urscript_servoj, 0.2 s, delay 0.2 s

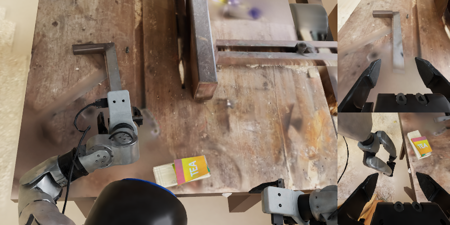R joints -43 -97 58 1 48 -24 78, 189 -202 103, -16 64 -75, 97 23 -1, 82. L joints -37 37 -34 -18 -86 24 92, 343 159 43, 70 37 -62, 46 -89 -2, 70. Camera -19 -10 857, 44 5 -89, 29 -95 9
servoj([-0.7488, -1.6880, 1.0138, 0.0176, 0.8458, -0.4273, 1.3690]) # right
rq_move(2) # right
servoj([-0.6447, 0.6396, -0.5852, -0.3132, -1.5068, 0.4199, 1.5997]) # left
rq_move(38) # left

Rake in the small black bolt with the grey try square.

rq_move(0) # right
servoj([-0.6742, 0.6167, -0.5917, -0.2783, -1.4784, 0.4099, 1.6016]) # left
rq_move(39) # left
